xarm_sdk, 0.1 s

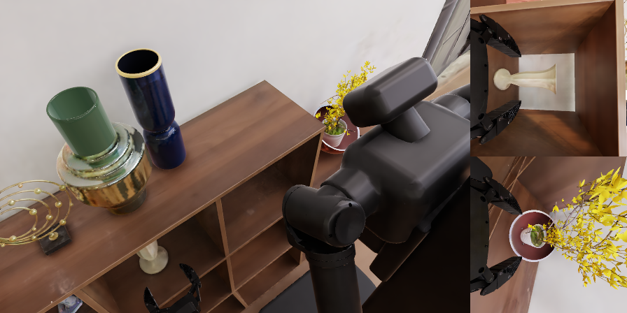R 297 -396 154, 80 26 -54, 30 -95 -1, 105. L 286 516 155, 100 0 -1, 0 -100 1, 105. Camera -165 514 1142, 53 -34 -78, -60 -80 -5
right.set_servo_cartesian([297.3, -395.7, 153.9, -179.3, -57.3, 17.1])
right.set_gripper_position(850)
left.set_servo_cartesian([286.4, 516.3, 154.6, 155.1, -89.2, 24.9])
left.set_gripper_position(850)

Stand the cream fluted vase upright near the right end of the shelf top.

right.set_servo_cartesian([301.3, -394.9, 150.9, -179.5, -57.4, 17.2])
left.set_servo_cartesian([288.8, 514.5, 149.7, 134.3, -89.4, 46.0])
